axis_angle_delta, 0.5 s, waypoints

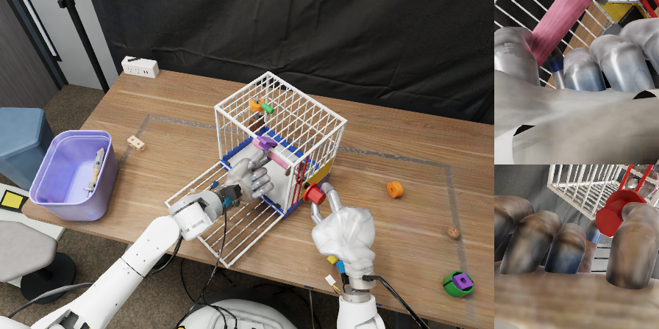R 466 -124 201, 81 50 -30, -50 33 -80, 28, tips -47 -151 218, -50 -200 220, -19 -163 137, 1 -168 131, 22 -172 125. L 588 13 182, 61 -67 42, 36 -23 -90, 21, tips -40 146 213, -42 191 217, -11 152 137, 10 155 132, 31 158 127. Camera 35 -43 880, 58 12 -80, 21 -98 0

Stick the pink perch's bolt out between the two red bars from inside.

right position: 0.0 0.0 0.0; rotation: 0.49 0.48 -0.73 0.1; gripper: 0.6; thumb: 0.0 0.0 0.0; index: 0.0 0.0 0.0
left position: -1.7 -2.0 -0.3; rotation: -0.90 0.37 0.22 0.4; gripper: 0.0; index: 0.0 0.0 0.0
